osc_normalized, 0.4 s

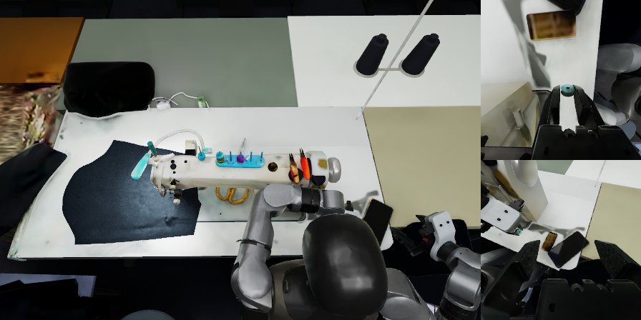R 162 -278 184, 72 32 -61, 37 -93 -5, 82. L 179 -94 69, 1 -17 -99, -100 7 -2, 18. Camera -24 157 937, 45 0 -90, 0 -100 0

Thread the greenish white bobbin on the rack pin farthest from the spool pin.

[0.000, 0.000, 0.000, 0.000, 0.000, 0.000, -1.00, 0.171, -0.016, 0.537, -0.780, -0.102, 0.247, 1.00]
